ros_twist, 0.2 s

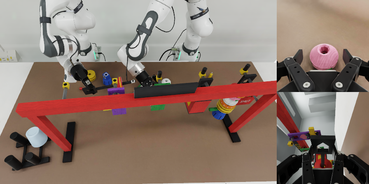R 557 -233 225, 80 60 4, -4 12 -99, 46. L 453 100 24, 60 61 -52, 71 -71 -1, 81. Camera 1047 -42 876, -58 3 -81, 3 100 2

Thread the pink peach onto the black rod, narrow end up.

right_twist: {linear: {x: 0.000, y: 0.000, z: 0.000}, angular: {x: 0.00, y: 0.00, z: 0.00}}
right_gripper: {position: 0.007}
left_twist: {linear: {x: -0.002, y: -0.002, z: -0.008}, angular: {x: 0.00, y: 0.00, z: 0.00}}
left_gripper: {position: 0.080}
